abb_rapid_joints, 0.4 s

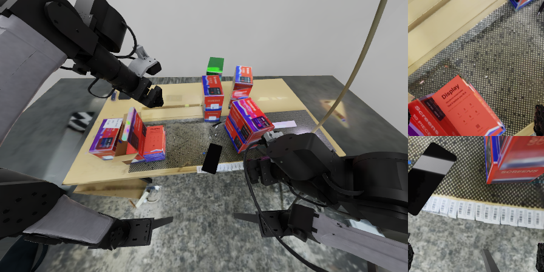R joints 52 55 57 -65 22 35, 180 -178 186, 54 10 -84, 20 -98 1, 94. L joints -16 104 122 -80 5 17, 393 182 282, 42 -21 -88, -56 -83 -7, 93. Camera 55 15 546, 54 -4 -84, -5 -100 2
T_ROB_R: MoveAbsJ [52.3,55.1,57.0,-65.5,21.5,35.1], vmax, fine, tool0;
T_ROB_R: g_MoveTo 94.0;
T_ROB_L: MoveAbsJ [-16.4,104.3,122.4,-80.3,4.6,17.2], vmax, fine, tool0;
T_ROB_L: g_MoveTo 93.2;

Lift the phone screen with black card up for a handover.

T_ROB_R: MoveAbsJ [64.5,72.9,60.1,-61.6,33.6,63.7], vmax, fine, tool0;
T_ROB_L: MoveAbsJ [-18.5,105.0,119.6,-76.3,5.4,30.1], vmax, fine, tool0;
T_ROB_L: g_MoveTo 94.0;
